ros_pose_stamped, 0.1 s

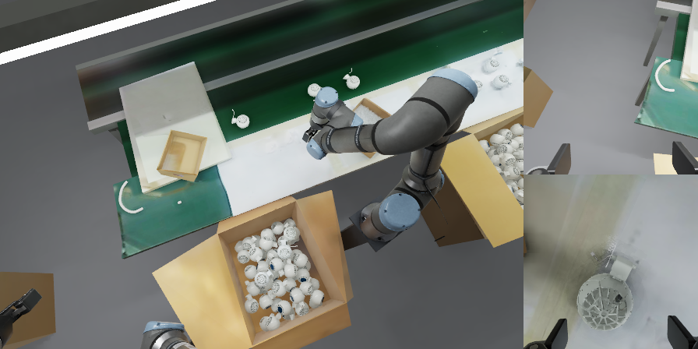R 457 -520 73, 0 0 -100, -19 98 0, 88. L 372 537 544, 49 0 -87, 2 -100 1, 87. Camera 81 22 1379, 26 -18 -95, -57 -82 0
right_pose: {position: {x: 0.4575, y: -0.5204, z: 0.0726}, orientation: {x: 0.097, y: -0.995, z: 0.001, w: 0.002}}
right_gripper: {position: 0.0876}
left_pose: {position: {x: 0.3723, y: 0.5367, z: 0.5445}, orientation: {x: 0.968, y: 0.013, z: 0.252, w: 0.002}}
left_gripper: {position: 0.0872}

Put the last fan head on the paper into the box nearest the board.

right_pose: {position: {x: 0.4543, y: -0.5336, z: 0.0737}, orientation: {x: 0.088, y: -0.996, z: 0.001, w: 0.001}}
right_gripper: {position: 0.0871}
